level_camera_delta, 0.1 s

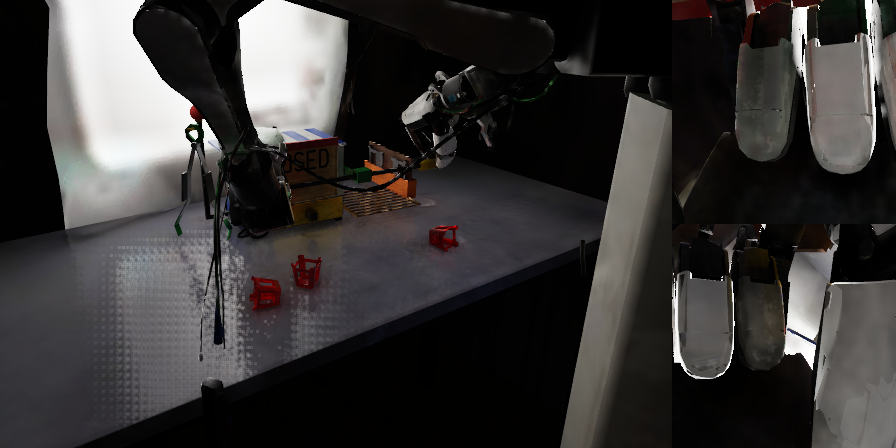R 197 304 1059, -17 98 5, 46 13 -88, 14, tips 41 90 66, 42 50 71, 27 74 5, 41 73 -7, 56 69 -19. L -108 309 886, 49 59 65, -24 -62 75, 30, tips 34 -100 74, 36 -45 77, 19 -74 13, 33 -75 -2, 47 -74 -14. Camera 412, 0 38 92, 100 0 0

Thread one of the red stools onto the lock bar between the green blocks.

R500500500500500500486t500500500i500500500 L501497503502498504470t500500500i500500500
